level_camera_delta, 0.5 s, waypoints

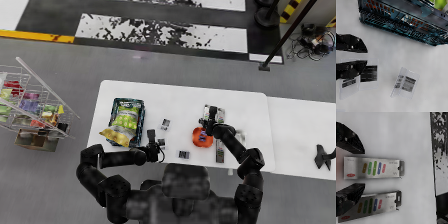R 299 1423 504, 10 87 49, 98 -1 -18, 67. L -82 1396 324, -4 91 42, 99 -1 11, 19. Camera 1457, 1 93 37, 100 -1 0

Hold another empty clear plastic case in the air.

R464485391458508511495 L504536524500500500501
